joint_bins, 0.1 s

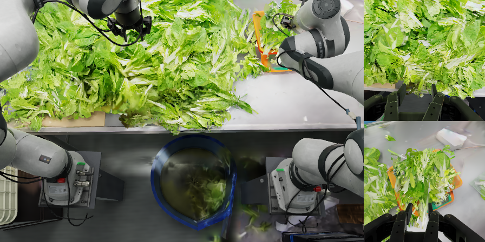R joints -14 -20 23 -148 -12 153 38, 518 -422 297, 44 -16 -88, -34 -94 0, 35. L joints -17 -10 -18 -116 -3 107 -40, 407 173 375, 0 0 -100, 9 -100 0, 54. Camera -152 -13 1193, 31 1 -95, 3 -100 0

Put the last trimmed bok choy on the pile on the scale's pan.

done
